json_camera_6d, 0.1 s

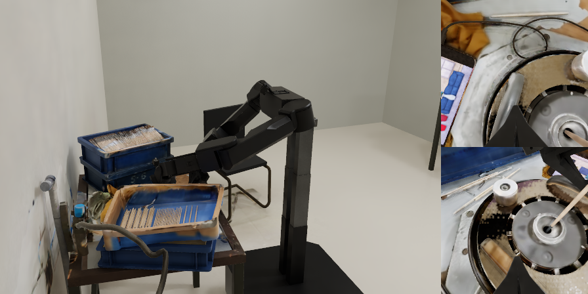R -141 181 2008, -44 78 -45, -84 -18 51, 0. L -275 191 1973, -29 60 75, 85 -19 49, 0. Base. Camera 942, 0 -94 -34
{"right": {"position": [-0.141, 0.181, 2.008], "rotation": [-0.316, -0.605, -0.731, -0.839, -0.181, 0.513], "gripper": 0.000}, "left": {"position": [-0.275, 0.191, 1.973], "rotation": [-0.434, -0.780, 0.451, 0.852, -0.192, 0.488], "gripper": 0.000}, "base": [0.000, 0.000, 0.000]}

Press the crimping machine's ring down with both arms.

{"right": {"position": [-0.140, 0.169, 1.999], "rotation": [-0.316, -0.631, -0.708, -0.845, -0.152, 0.513], "gripper": 0.038}, "left": {"position": [-0.277, 0.172, 1.954], "rotation": [-0.441, -0.777, 0.450, 0.846, -0.193, 0.497], "gripper": 0.000}, "base": [0.000, 0.000, -0.001]}
